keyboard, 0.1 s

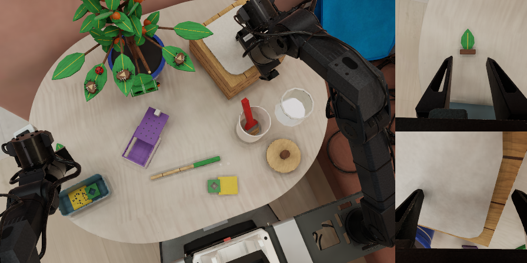R 129 811 366, -17 96 24, 56 29 -77, 99. L -332 837 126, -25 87 42, 85 -1 53, 42. Camera 910, 0 98 22, 100 0 0

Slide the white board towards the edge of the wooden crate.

L> x1
